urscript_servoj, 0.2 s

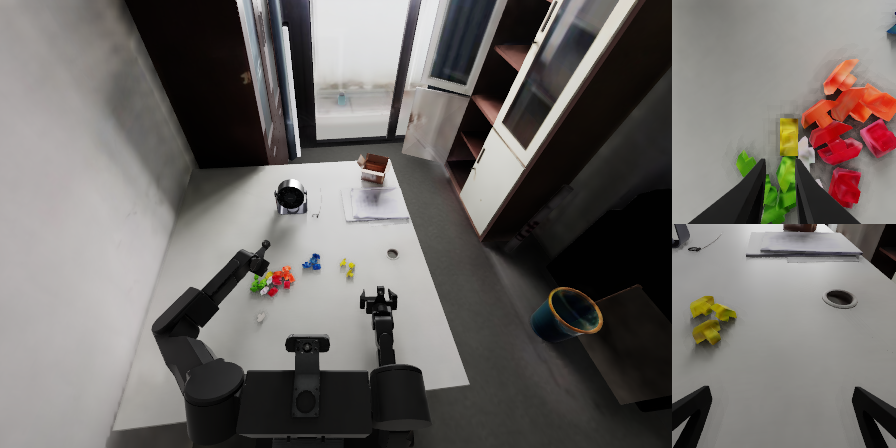R joints 5 5 -1 -106 -5 1 32, 437 -235 61, 93 0 -36, 1 -100 2, 99. L joints 50 -41 -57 80 60 3 -69, 537 244 78, 31 -17 -94, -48 -88 0, 21. Camera -98 -53 1158, 63 -1 -77, -1 -100 1
servoj([0.0871, 0.0955, -0.0256, -1.8451, -0.0803, 0.0149, 0.5555]) # right
rq_move(1) # right
servoj([0.8688, -0.7069, -0.9884, 1.3922, 1.0512, 0.0449, -1.1963]) # left
rq_move(203) # left

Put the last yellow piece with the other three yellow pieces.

servoj([0.8480, -0.7074, -0.9972, 1.4028, 1.0410, 0.0522, -1.1860]) # left
rq_move(199) # left
